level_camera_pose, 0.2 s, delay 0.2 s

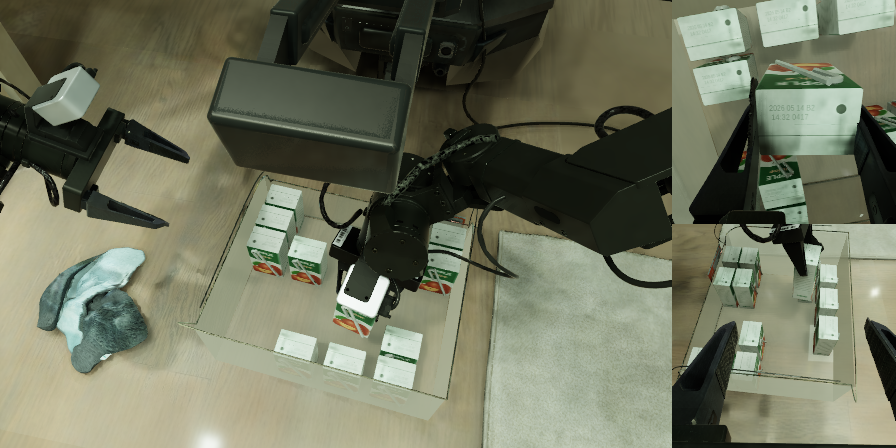R -181 445 315, 90 40 -17, -18 -1 -98, 80. L 34 591 252, -21 94 -28, -91 -8 40, 50. Camera 768, 0 86 52, 100 0 0
R455611329590540483482499402080 L508648313479594472409492540050

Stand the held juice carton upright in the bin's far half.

R454612329590541483482500402080 L507649313493595469404502527035
